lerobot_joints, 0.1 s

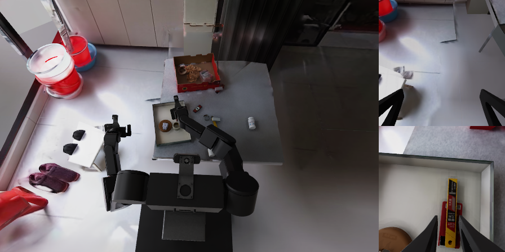R joints -51 -2 68 -62 -47 -38 52, 572 83 54, 55 20 -81, 32 -95 -2, 26. L joints 2 -23 20 102 26 -13 -59, 432 408 100, 78 3 -62, 2 -100 -3, 99. Camera -160 -11 1255, 47 1 -88, 4 -100 1
{"right_j1.pos": -50.5, "right_j2.pos": -2.1, "right_j3.pos": 67.5, "right_j4.pos": -61.9, "right_j5.pos": -46.7, "right_j6.pos": -37.5, "right_j7.pos": 52.2, "right_grip.pos": 26, "left_j1.pos": 1.6, "left_j2.pos": -23.0, "left_j3.pos": 20.1, "left_j4.pos": 101.6, "left_j5.pos": 25.6, "left_j6.pos": -13.0, "left_j7.pos": -58.7, "left_grip.pos": 99}

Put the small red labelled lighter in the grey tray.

{"right_j1.pos": -54.0, "right_j2.pos": 4.6, "right_j3.pos": 67.0, "right_j4.pos": -64.3, "right_j5.pos": -49.7, "right_j6.pos": -27.2, "right_j7.pos": 53.7, "right_grip.pos": 27, "left_j1.pos": 1.6, "left_j2.pos": -23.0, "left_j3.pos": 20.1, "left_j4.pos": 101.6, "left_j5.pos": 25.6, "left_j6.pos": -13.0, "left_j7.pos": -58.7, "left_grip.pos": 99}
